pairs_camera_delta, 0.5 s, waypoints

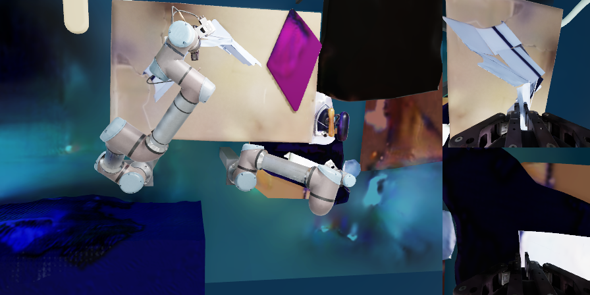R 730 152 1986, -11 -16 98, -99 1 -11, 9. L -102 -420 1164, 8 -23 97, -7 -97 -23, 9. Camera 1956, 11 15 -98

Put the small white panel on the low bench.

R: position x=+2 y=-3 z=+19 rotation rx=+0.0 ry=+0.0 rz=-0.1 grip=-9 | L: position x=+0 y=+1 z=+0 rotation rx=-0.4 ry=+0.2 rz=+0.1 grip=-9
